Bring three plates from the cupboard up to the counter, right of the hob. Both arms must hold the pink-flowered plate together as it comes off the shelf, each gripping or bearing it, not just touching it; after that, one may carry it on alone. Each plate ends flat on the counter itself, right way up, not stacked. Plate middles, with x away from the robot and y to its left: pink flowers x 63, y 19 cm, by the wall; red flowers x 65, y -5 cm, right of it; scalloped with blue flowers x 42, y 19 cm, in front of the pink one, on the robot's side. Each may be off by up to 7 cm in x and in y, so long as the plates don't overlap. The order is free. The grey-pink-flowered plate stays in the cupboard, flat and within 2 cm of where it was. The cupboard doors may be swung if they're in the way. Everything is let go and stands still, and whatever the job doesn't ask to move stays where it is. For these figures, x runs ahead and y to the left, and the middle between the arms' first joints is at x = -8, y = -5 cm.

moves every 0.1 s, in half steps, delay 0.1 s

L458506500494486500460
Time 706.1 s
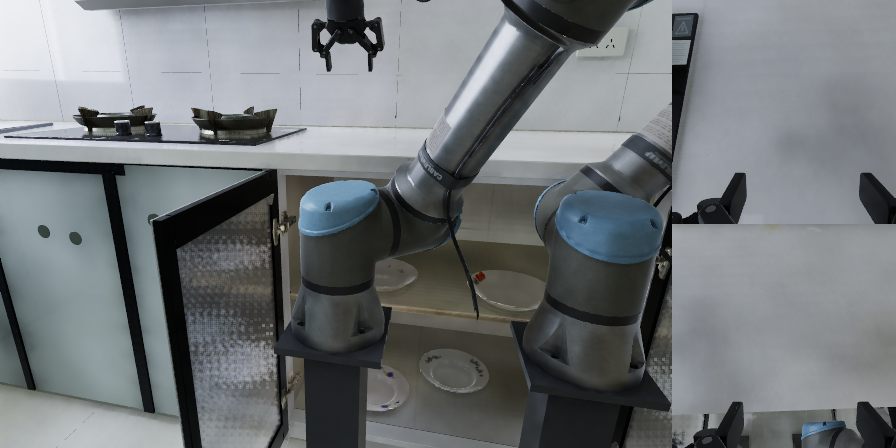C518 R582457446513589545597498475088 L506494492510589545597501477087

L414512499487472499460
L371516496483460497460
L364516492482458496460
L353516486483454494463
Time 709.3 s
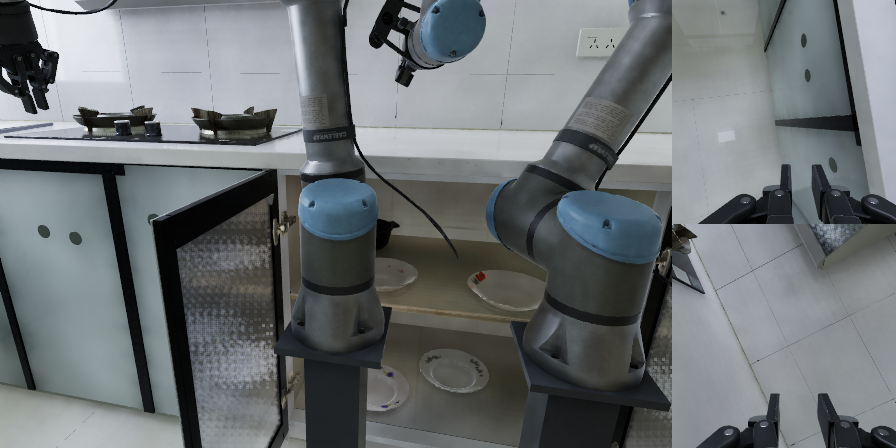C518 R530489469485498599535406503033 L358511450490594533536472589019

R435574472500450463500
R441584463493452465500
R448600453489452460500
R443632435483440452500
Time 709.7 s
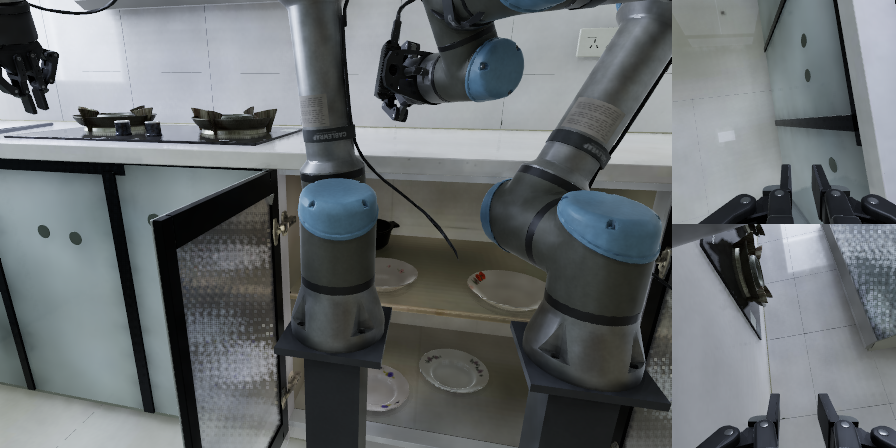C518 R517506462451509587505401513033 L358511450490594533536472589019

R472636435477452455500
R487640436476458453500
R513644448474470455500
R527646456477478455500
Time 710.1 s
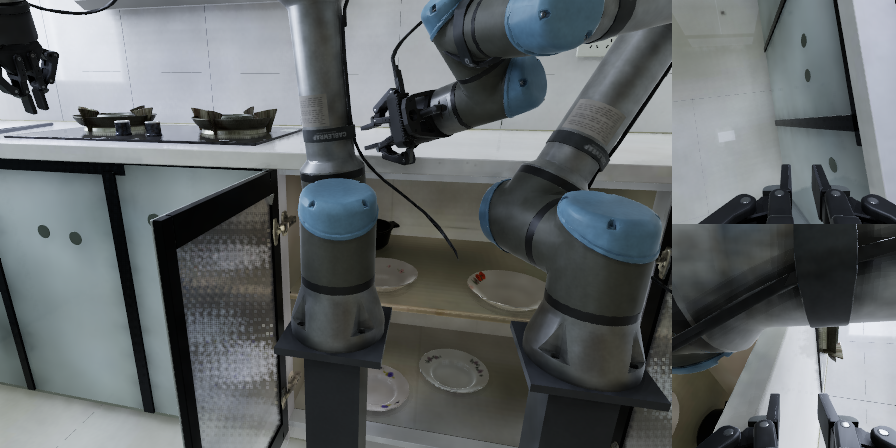C518 R514531450436537567472407524033 L358511450490594533536472589019

R544642473479492462500
R548638483482498465500
R551638497480508472500
R545642503480510477500
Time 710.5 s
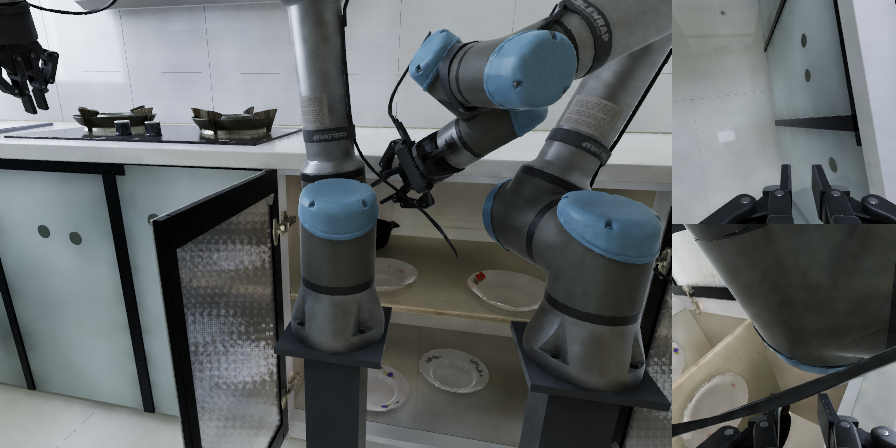C518 R523560447447561559450421537033 L358511450490594533536472589019

R540642517482520487500
R535640527483526494500
R534632545486534506500
R535624555489536511500
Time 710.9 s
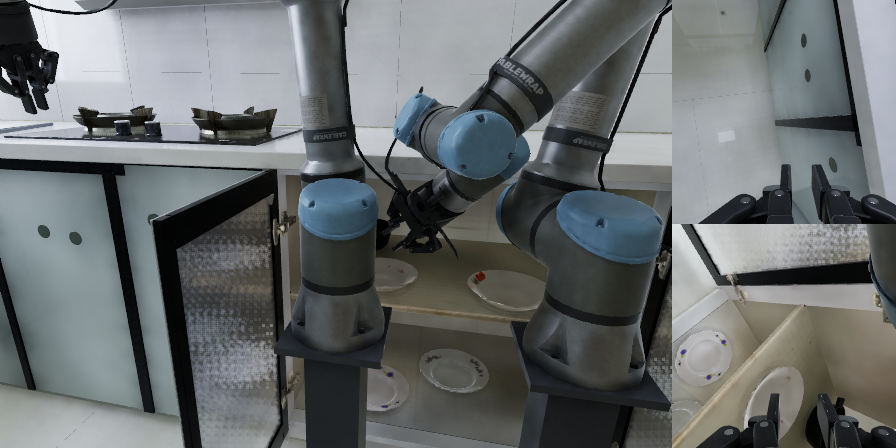C518 R528582451457568559454427551033 L358511450490594533536472589019

R533604561493534516500
R531590557494532517500
R528572551499526518500
R527566547499524518500
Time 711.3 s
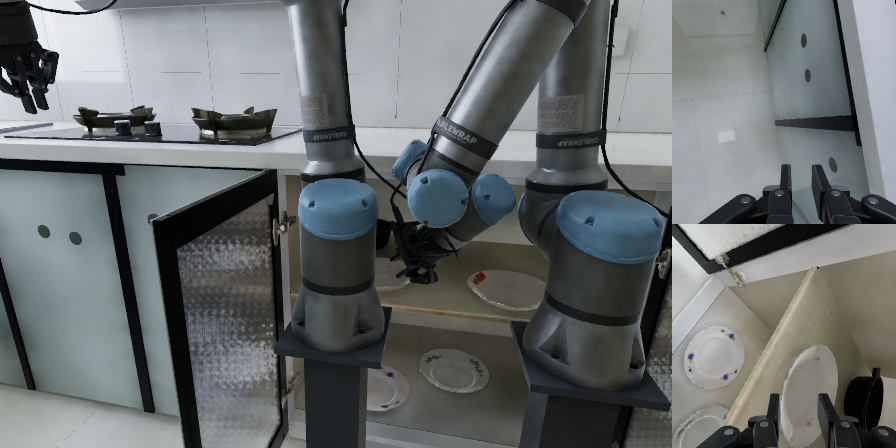C518 R534600462462566565475425561033 L358511450490594533536472589019

R517540528500514511500
R508518511499506504500
hold
hold
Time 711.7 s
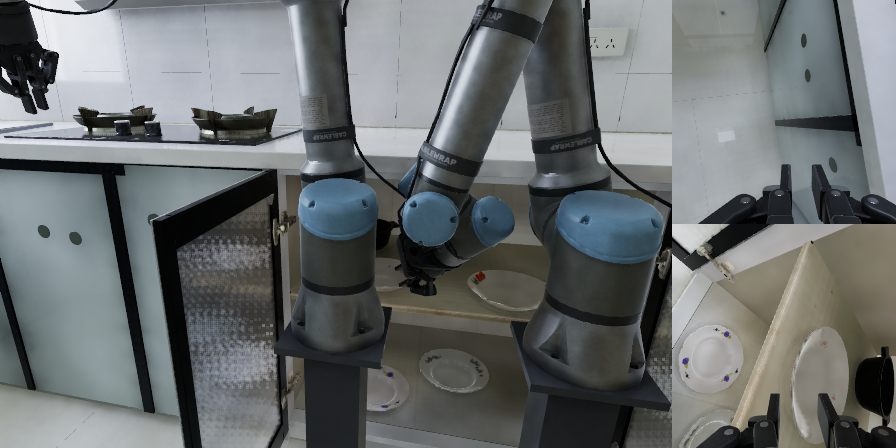C518 R536605465463564567482424562033 L358511450490594533536472589019

hold
hold
R524510501496512499500
R548520503493522499500
R572528504490534496500
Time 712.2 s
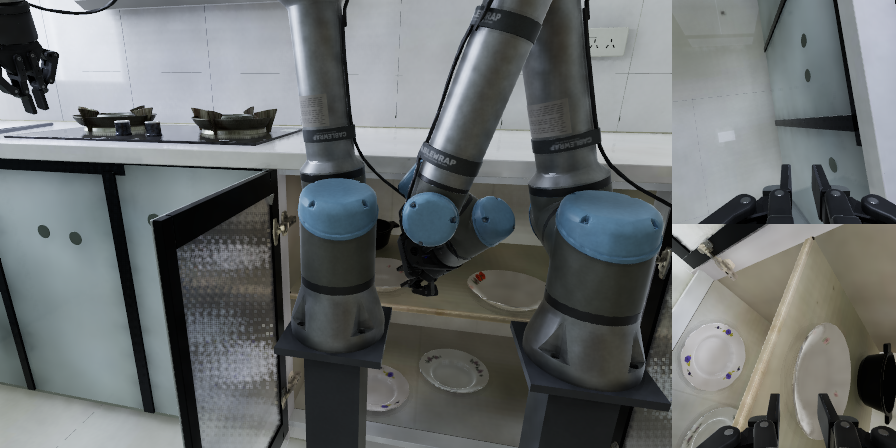C518 R541607466469566568487426566033 L358511450490594533536472589019

R579530503490536496500
R593532503490542496500
R598530501492544497500
R606526498494546494500
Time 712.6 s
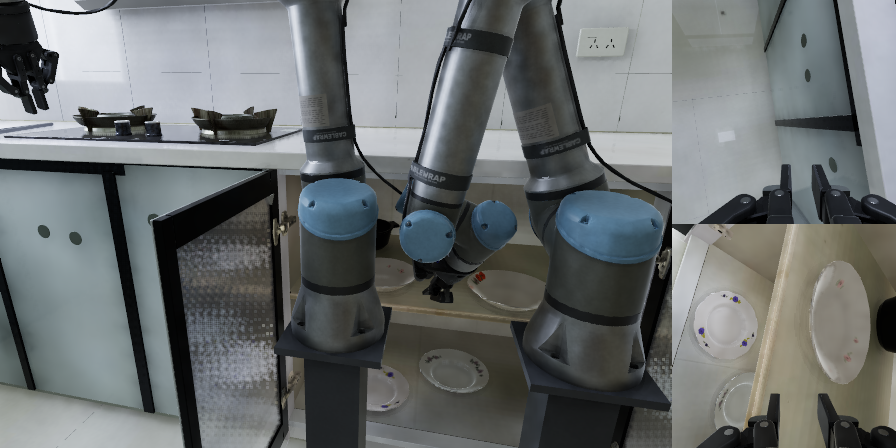C518 R556612466487571570502430571033 L358511450490594533536472589019

R605522497497546494500
R602518494499544493500
R599514491500542494500
R592510490501538496500
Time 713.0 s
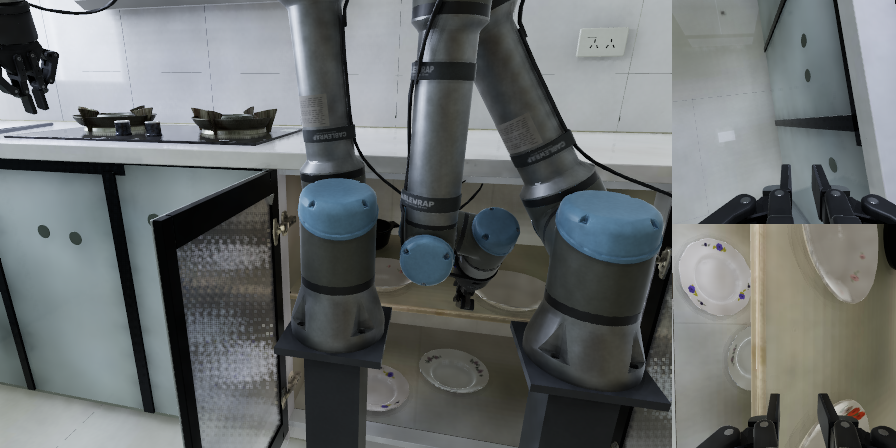C518 R574615465509572569519431570033 L358511450490594533536472589019

R586506490503536494500
R578504490504532493500
R569502490504528490500
R555502490504522490500
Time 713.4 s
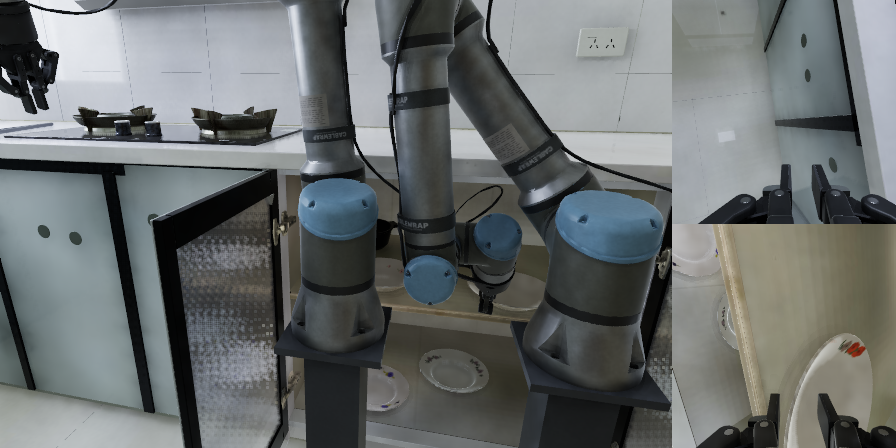C518 R589616463526569567531428562033 L358511450490594533536472589019

R545502491504518487500
R527502496503510492500
R510502499
hold
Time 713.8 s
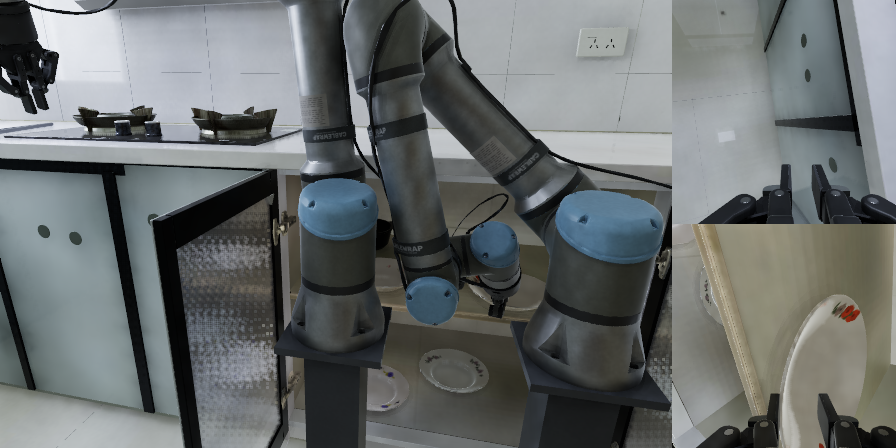C518 R595616462535567566531425559033 L358511450490594533536472589019

hold
hold
hold
R508506503
R517510506
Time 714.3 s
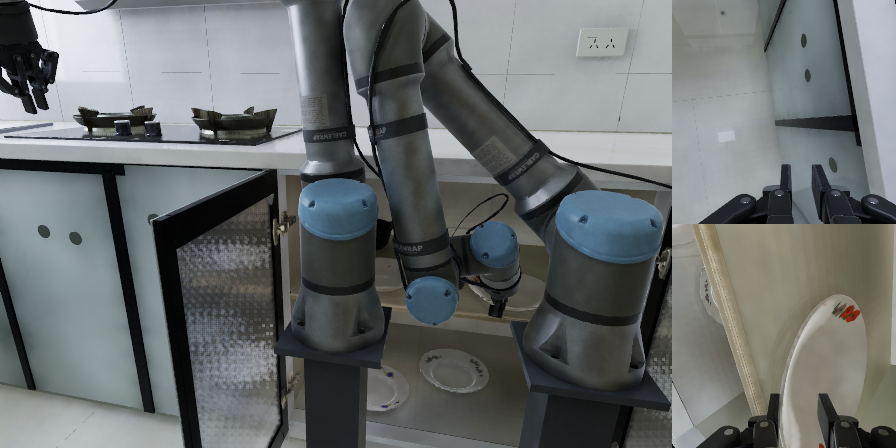C518 R595617462535567566531426559033 L358511450490594533536472589019

R521512516
R517510520
R513508524
R510506521
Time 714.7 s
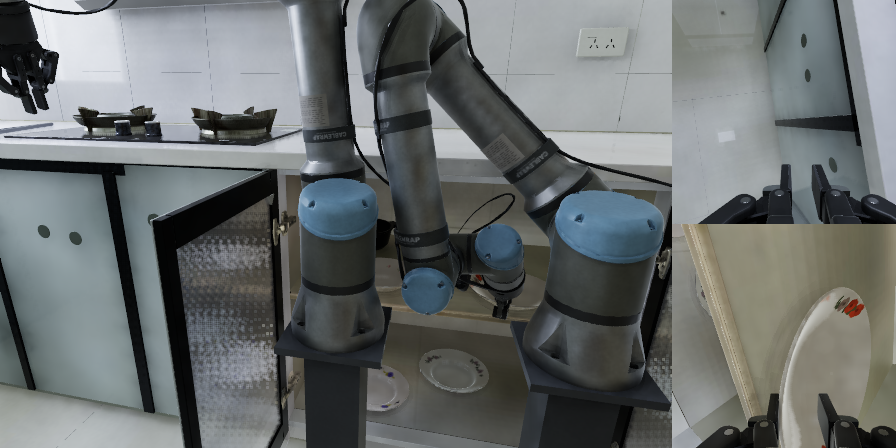C518 R598619465535567566531426559033 L358511450490594533536472589019

R506504517
R503502511
R501504504500498500491
R499506501500498500491
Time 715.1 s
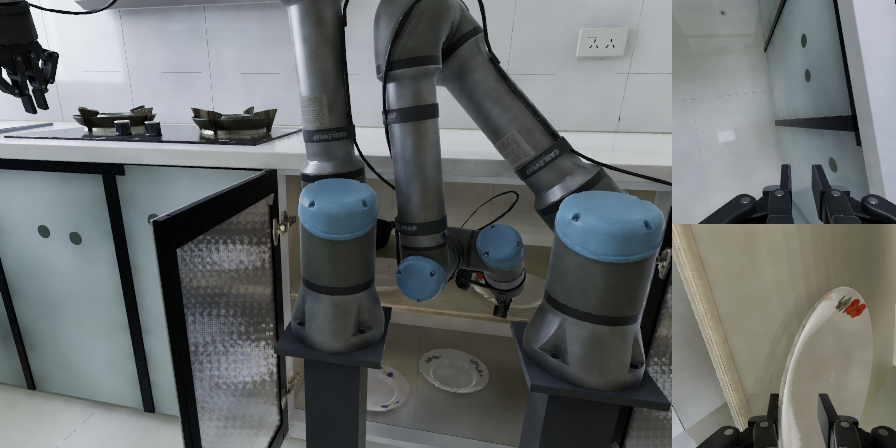C518 R599620467535567566531426559033 L358511450490594533536472589019

R499508499500500500482
R499508499500500500490
R499510499500500500481
R499510499500500500489
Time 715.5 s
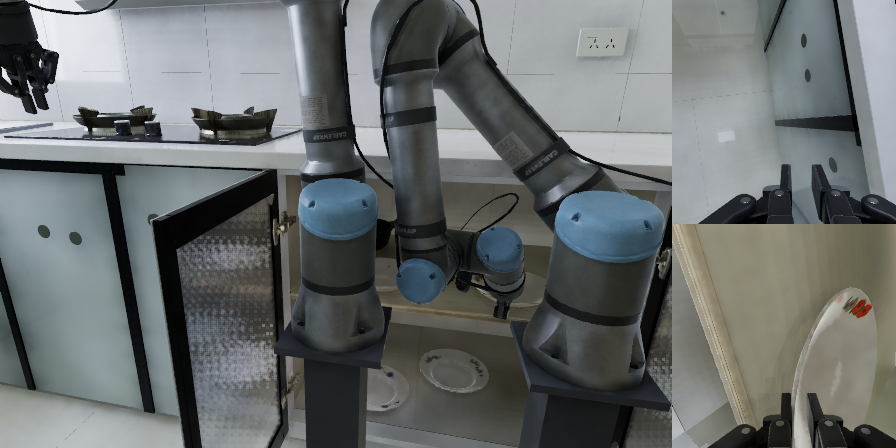C518 R599621467535567566531426559015 L358511450490594533536472589019

R500506497500500500486
R497502500499500501494
R499500501499500501494
R500500500500500500494
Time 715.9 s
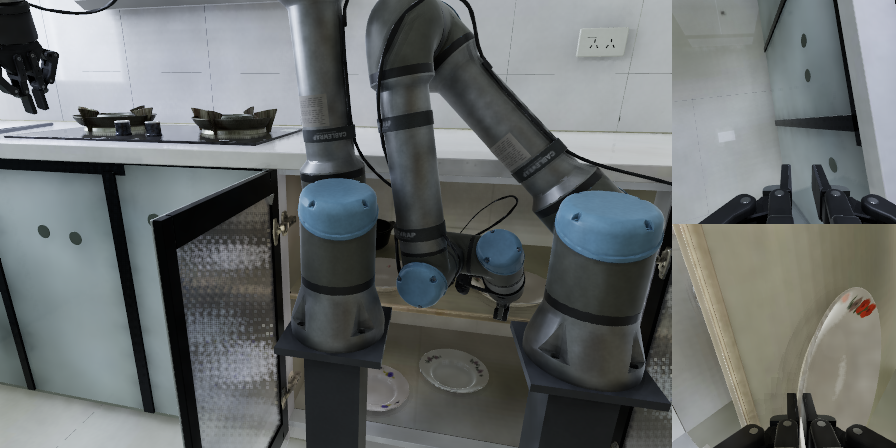C518 R599622467535567566531426559007 L358511450490594533536472589019

hold
hold
hold
hold
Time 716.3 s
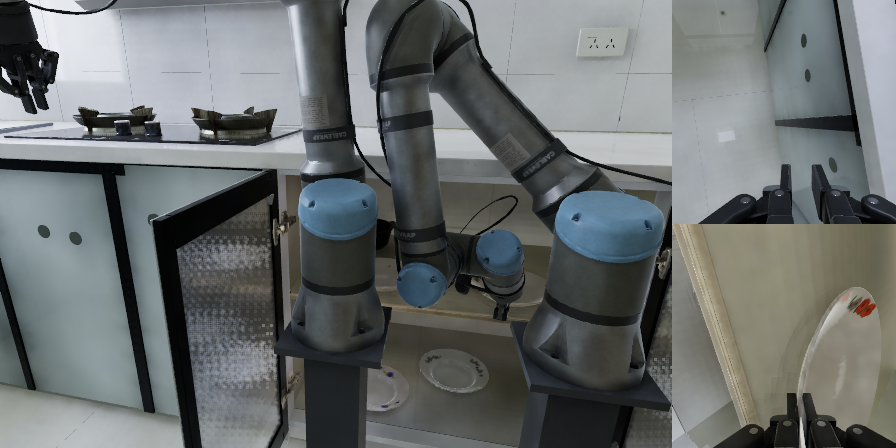C518 R599622467535567566531425559007 L358511450490594533536472589019

hold
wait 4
R496480499499500501494
R489460497500498503494
R480450497497496506494
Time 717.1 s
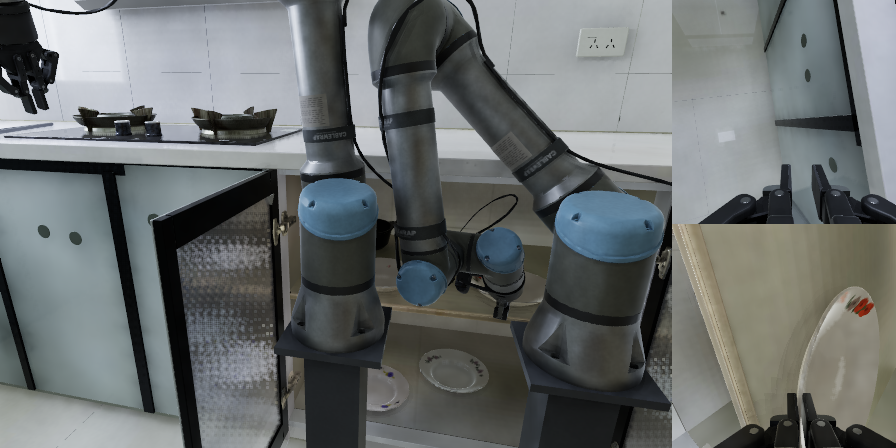C518 R598618466534567566531426560005 L358511450490594533536472589019

R476456499496494507500
R469460494492490508500
R463462489490488507500
R475478492493490504497
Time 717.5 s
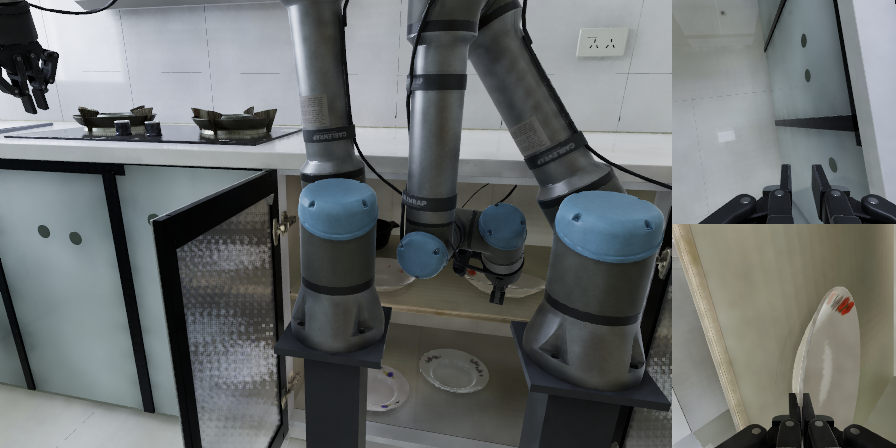C518 R592611465527572564531430565004 L358511450490594533536472589019

R489490497
hold
hold
hold
